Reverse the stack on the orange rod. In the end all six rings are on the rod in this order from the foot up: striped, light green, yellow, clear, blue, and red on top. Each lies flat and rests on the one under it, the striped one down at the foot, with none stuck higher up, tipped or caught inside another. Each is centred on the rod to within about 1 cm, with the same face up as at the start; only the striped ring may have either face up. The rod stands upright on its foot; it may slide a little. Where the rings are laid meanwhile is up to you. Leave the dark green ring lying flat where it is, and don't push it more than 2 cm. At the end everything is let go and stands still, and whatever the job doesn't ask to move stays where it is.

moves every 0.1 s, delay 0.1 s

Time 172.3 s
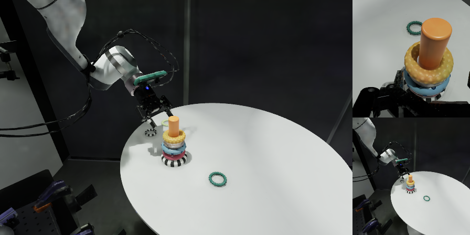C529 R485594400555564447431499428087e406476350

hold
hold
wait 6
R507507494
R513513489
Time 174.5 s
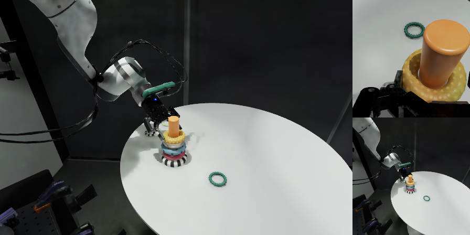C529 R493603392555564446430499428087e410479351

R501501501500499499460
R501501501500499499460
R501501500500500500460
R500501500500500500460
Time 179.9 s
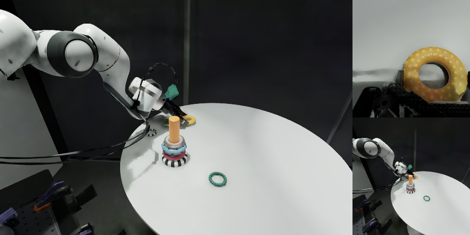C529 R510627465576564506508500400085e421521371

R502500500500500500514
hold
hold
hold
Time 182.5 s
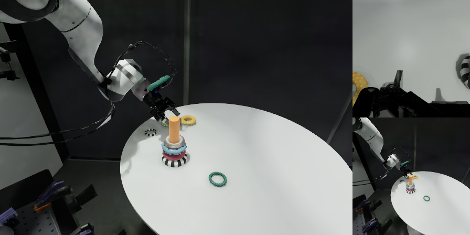C529 R493604422568564465455500411088e409487360

R488492469500511500500
R489492469500511500500
R490494472500511500500
R491495475500509500500
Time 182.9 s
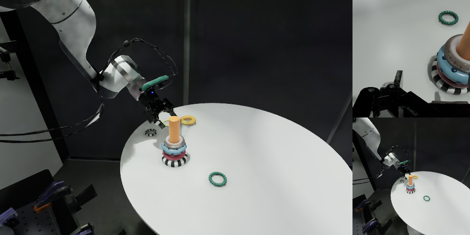C529 R489602411562564456442499418088e408482356

R494495481500507500500
R495497485500506500500
R496498488500505500500
R497497490500504499500
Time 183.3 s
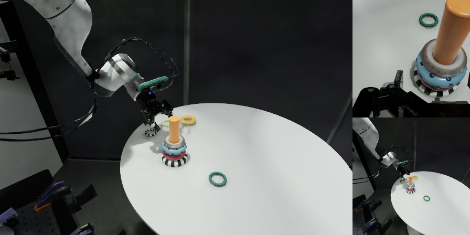C529 R487600404558564450436499423088e407480354

R498497491500504499500
R498498492500503500500
R498499493500503500500
R498498493
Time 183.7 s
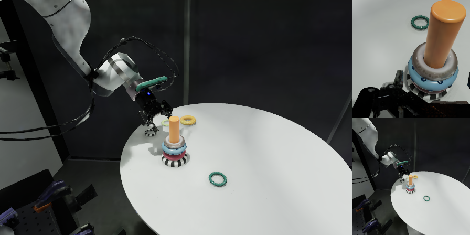C529 R486600400556564448432499426088e406479353

R498498493500503500500
R499499496
hold
hold
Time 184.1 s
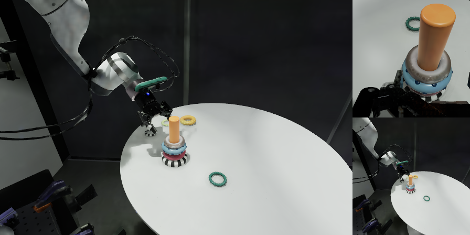C529 R485599399555564447431499428088e406479353

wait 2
R507507494
R513514488
R515517487
R511511492
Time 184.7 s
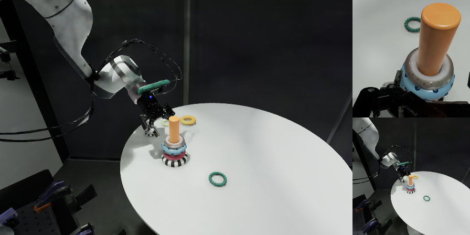C529 R489604395555564446430499428088e408480353

R507506496
R506506496
R507508494
R506506495
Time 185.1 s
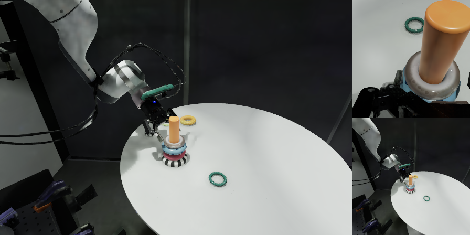C529 R492606393555564446431499428088e410481354

R505504497
R504505497
R505506496
R504505497
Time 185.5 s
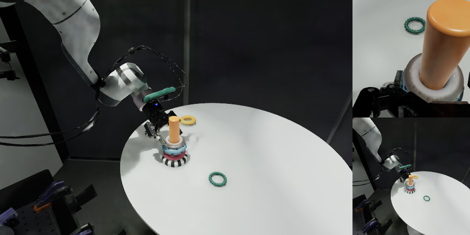C529 R494608391555564446431499428088e411482354

R503502499
hold
R501500500500500499460
R501501500500500499460
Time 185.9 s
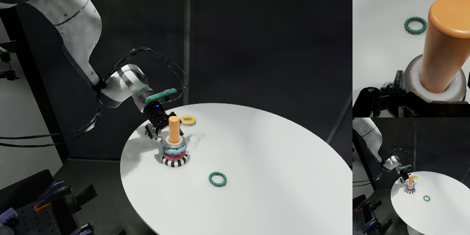C529 R494609391555564446430499428084e411482354

R500501500500500500460
R500501500500500500460
R500501500500500500460
R500501500500500500460
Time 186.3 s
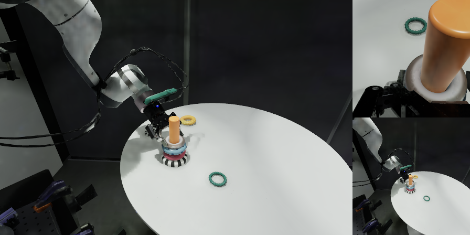C529 R494608391555564446431499428081e411481353

R500483500
R500466501
R500446500
R498442499
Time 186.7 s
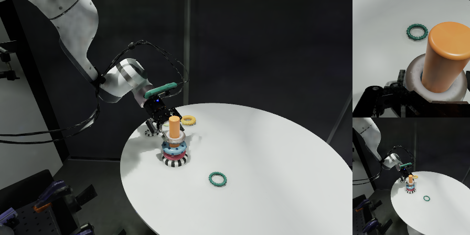C529 R495597392555564447431500428081e408477350

R498444499
R498445499
R508458505
R518471510
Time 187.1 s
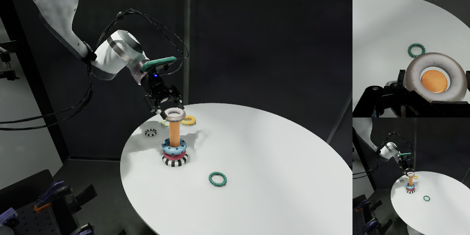C529 R496575392556564447431500428081e405471343

R529494515500499501490
R531504516
R529508516500499500490
R526511515499499500490
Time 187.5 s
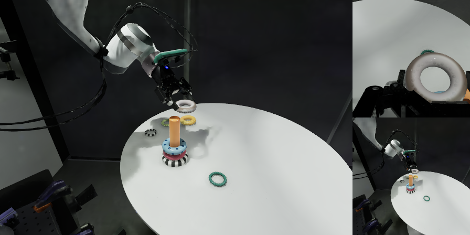C529 R509576400556564448432500427081e409476348

R525516515500498500490
R526520514
R523523511500498500490
R518526510
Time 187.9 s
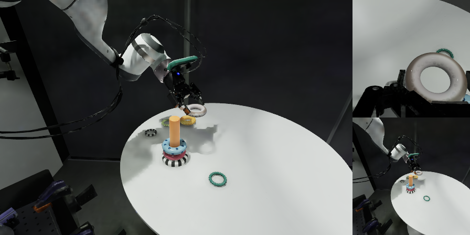C529 R518584404557564449434499425081e415484353

R515528509
R515528508500499499490
R515529507
R513530506500498500490
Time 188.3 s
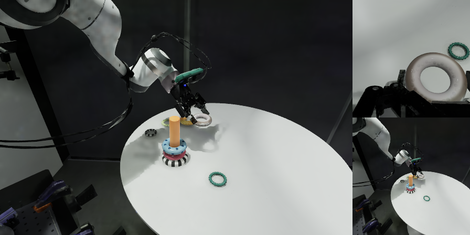C529 R523597407558564450435499424081e420494359

R513530507
R513529508500498500490
R513529508
R512528506
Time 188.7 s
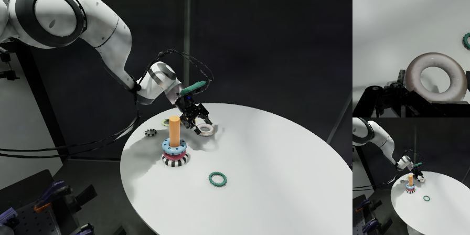C529 R527611410559564451437499423081e424504363

R510524504501499499490
R507519504
R505514503
R504506502
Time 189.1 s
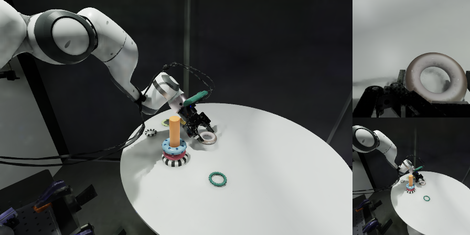C529 R530621412560564452438500422081e426512365

R503505501
R502505500
R502508500
R502507501
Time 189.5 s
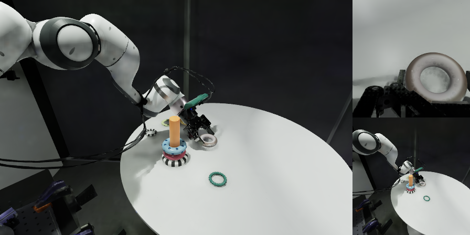C529 R531624412560564452438500422081e427516365

R502504501
R502504501
R501506500
R501503500
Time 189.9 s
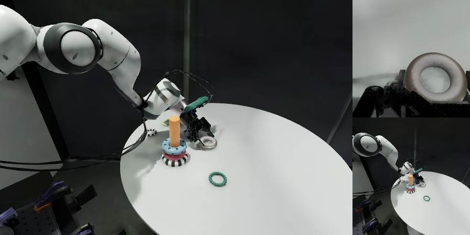C529 R531627412560564452438500422081e427518366

R501499500
R501499500
R501499500500500501514
R501499500500500501507
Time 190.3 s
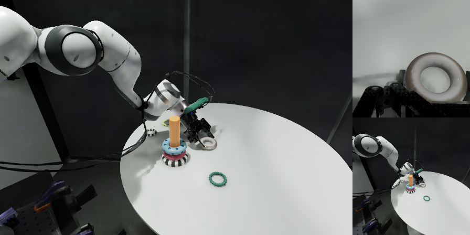C529 R531627412560564452438500422084e428519366

R501499500500500500507
hold
hold
hold
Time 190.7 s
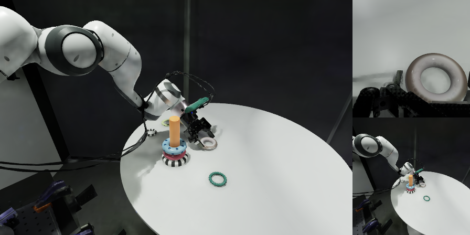C529 R531627412560564452438500422087e427517366

hold
R495484503
R491469505
R474459505502501503500
R461463503504502506500
R459476498505502507500
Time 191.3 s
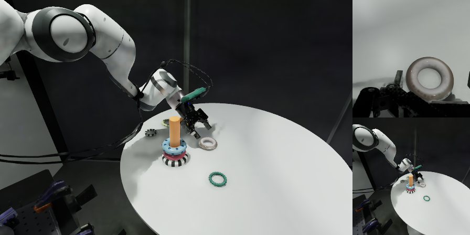C529 R522613415557568454437500422087e424506364

R464483496505502506500
R467489495505502506500
R479493497503501504500
R478493496503502504500
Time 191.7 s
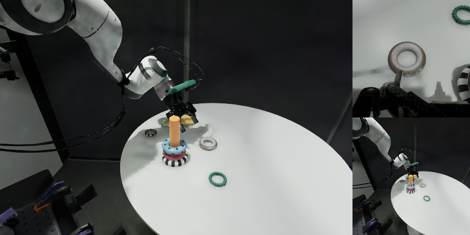C529 R509607414550575457435500424087e418491358

R472496493504502505500
R463492492505502506500
R477491494503501503500
R479499491503501503500
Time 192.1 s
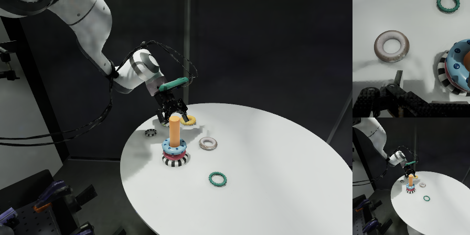C529 R498604411545579459433500425087e415485354

R477505489504502504500
R471501487504501505500
R478496490503501504500
R484501492502501503500
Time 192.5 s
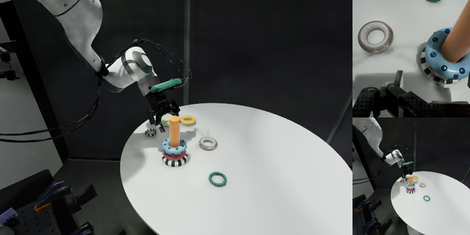C529 R489604407541583462432500427087e413479350

R488505493502501503500
R490504493502501502500
R492501494
R493501495502500501500
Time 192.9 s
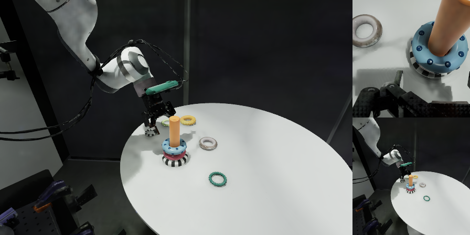C529 R484606405538585463431499427087e411477347

R493501497502500502500
R494502495
R494501496501501502500
R495501497
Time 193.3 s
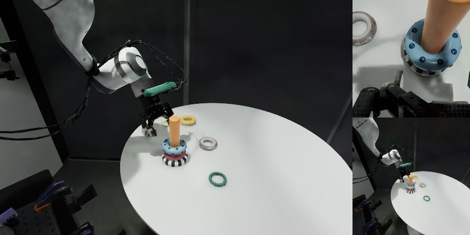C529 R482607403536586464431499427087e411475346

R497500498
hold
hold
hold
